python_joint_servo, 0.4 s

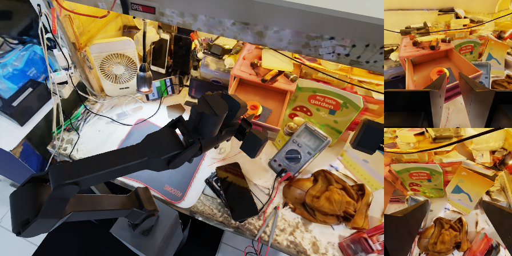R joints 1 68 74 -45 0 -1, 348 -225 280, 77 1 -63, 2 -100 1, 86. L joints -33 52 38 -3 -13 -3, 304 80 240, 90 -32 -29, -34 -94 -1, 18. Camera -95 4 720, 50 30 -81, 49 -87 -2
right.servo_j([0.018, 1.195, 1.296, -0.784, 0.001, -0.012])
right.gripper.move(0.086)
left.servo_j([-0.577, 0.914, 0.664, -0.047, -0.227, -0.058])
left.gripper.move(0.018)

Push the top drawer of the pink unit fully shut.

left.servo_j([-0.659, 0.930, 0.723, -0.309, -0.286, -0.148])
left.gripper.move(0.013)
